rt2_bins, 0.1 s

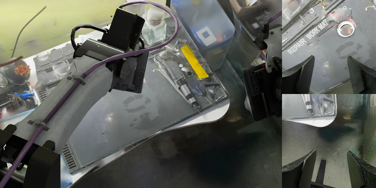R 285 -239 175, 55 15 -82, 26 -97 0, 59. L 400 49 77, 43 -9 -90, -30 -95 -5, 64. Camera 53 35 806, 39 -4 -92, -11 -99 0

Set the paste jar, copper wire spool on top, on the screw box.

0 128 128 128 128 128 128 80 131 123 126 127 126 131 65
